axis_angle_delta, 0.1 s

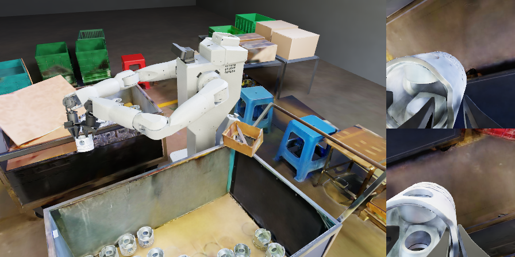R 809 1 545, 8 47 -88, 98 -20 -1, 9. L 731 20 541, 25 5 -97, -93 31 -22, 31. Base. Camera 645 1367 1428, -32 -76 -56, -92 39 0

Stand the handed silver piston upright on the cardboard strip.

right position: 0.1 0.1 0.4; rotation: 0.89 -0.41 -0.20 0.8; gripper: 0.0
left position: 0.0 0.0 0.0; rotation: -0.17 -0.19 0.97 0.4; gripper: 3.2
base: 0.0 0.0 0.0
